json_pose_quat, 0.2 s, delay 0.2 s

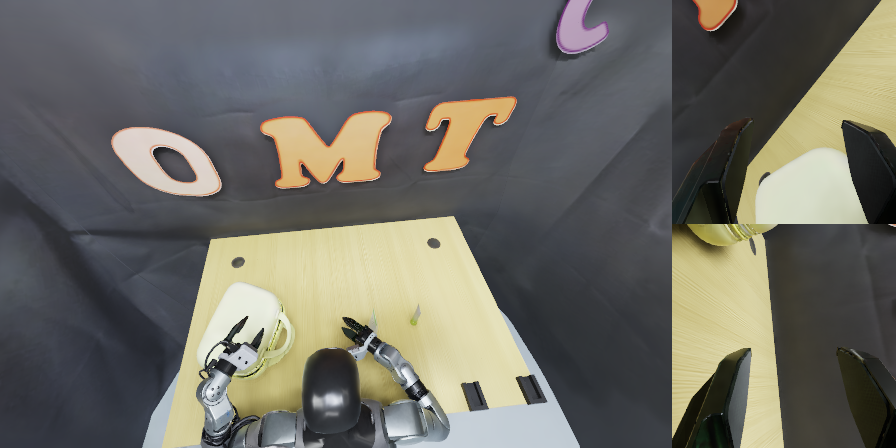R 286 -30 161, 67 73 -12, 27 -9 96, 47. L 234 221 332, 89 -43 -14, -40 -61 -68, 51. Camera -62 -11 1094, 64 -1 -77, -6 -100 -3
{"right": {"position": [0.286, -0.030, 0.161], "rotation": [0.155, 0.361, 0.655, 0.646], "gripper": 0.047}, "left": {"position": [0.234, 0.221, 0.332], "rotation": [0.102, -0.621, 0.427, -0.649], "gripper": 0.051}}

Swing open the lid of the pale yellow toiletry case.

{"right": {"position": [0.289, 0.088, 0.117], "rotation": [0.215, 0.104, 0.722, 0.650], "gripper": 0.040}, "left": {"position": [0.234, 0.222, 0.332], "rotation": [0.101, -0.623, 0.425, -0.649], "gripper": 0.050}}
